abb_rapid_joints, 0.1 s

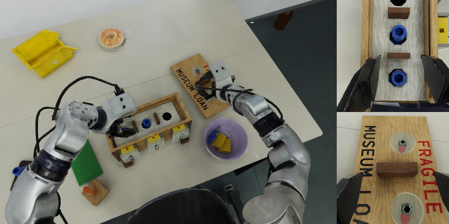R joints -42 -55 26 18 60 35 0, 416 -253 60, 80 12 -59, 17 -99 3, 81. L joints -81 47 -51 3 -28 54 -68, 324 30 137, 2 -58 -82, -100 -5 1, 47. Camera 82 8 688, 40 -14 -91, -34 -94 0
T_ROB_R: MoveAbsJ [-42.3,-55.4,25.5,17.7,59.7,35.5,0.5], vmax, fine, tool0;
T_ROB_R: g_MoveTo 81.5;
T_ROB_L: MoveAbsJ [-80.7,47.0,-51.1,3.5,-27.7,53.8,-67.6], vmax, fine, tool0;
T_ROB_L: g_MoveTo 46.8;

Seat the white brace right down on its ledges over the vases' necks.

T_ROB_R: g_MoveTo 82.2;
T_ROB_L: MoveAbsJ [-80.4,46.7,-51.1,3.3,-27.4,54.0,-66.9], vmax, fine, tool0;
T_ROB_L: g_MoveTo 45.6;
